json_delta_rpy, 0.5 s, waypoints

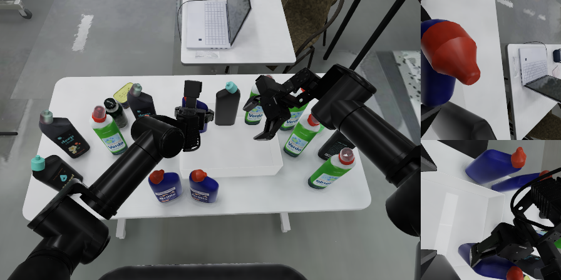R 543 -146 200, -14 64 -75, 98 21 0, 97. L 649 15 124, 74 -9 -67, -14 -99 -1, 86. Camera 146 -7 851, 47 -3 -88, -2 -100 2

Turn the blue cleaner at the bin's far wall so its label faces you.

{"right": {"position": {"x": 0.2, "y": -0.4, "z": 0.5}, "rotation": {"roll": -0.3, "pitch": 0.1, "yaw": 0.3}}, "left": {"position": {"x": 4.5, "y": -2.2, "z": 8.5}, "rotation": {"roll": -0.8, "pitch": -0.7, "yaw": 0.1}, "grip": 0.42}}
